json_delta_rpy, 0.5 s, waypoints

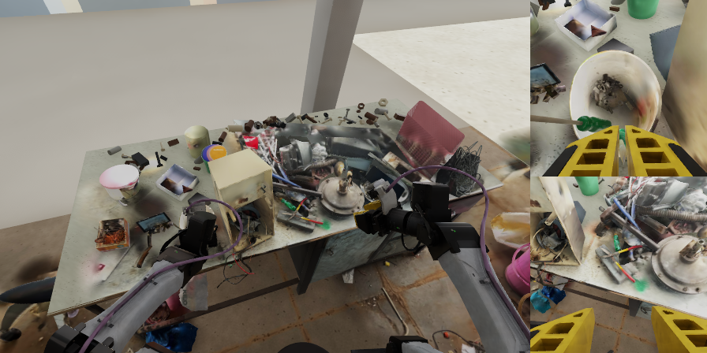R 325 -237 274, 65 47 -60, 55 -83 -5, 43. L 357 242 157, 78 17 -60, 18 -98 -4, 4. Camera -61 63 856, 67 -4 -74, -4 -100 2

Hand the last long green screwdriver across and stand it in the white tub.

{"right": {"position": {"x": 0.5, "y": -1.0, "z": 0.2}, "rotation": {"roll": 0.3, "pitch": 0.0, "yaw": 0.1}}, "left": {"position": {"x": -2.0, "y": 1.1, "z": -3.6}, "rotation": {"roll": 0.1, "pitch": 0.4, "yaw": -0.1}, "grip": 0.00}}
